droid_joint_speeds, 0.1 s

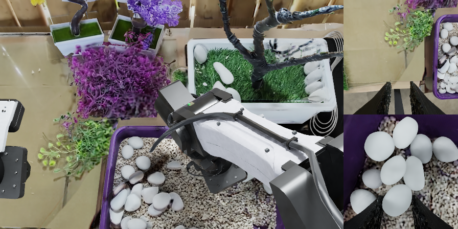R joints 33 114 73 -53 19 102, 306 -96 20, 10 -32 -94, -93 -36 2, 37. L joints 7 67 58 -61 10 9, 251 234 169, 36 -12 -93, -8 -99 10, 26. Camera 36 6 762, 46 0 -89, 0 -100 0

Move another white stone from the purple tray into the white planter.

[-0.01, -0.01, -0.02, 0.03, -0.05, -0.04, 0.61, 0.00, 0.00, 0.00, 0.00, 0.00, 0.00, 0.72]
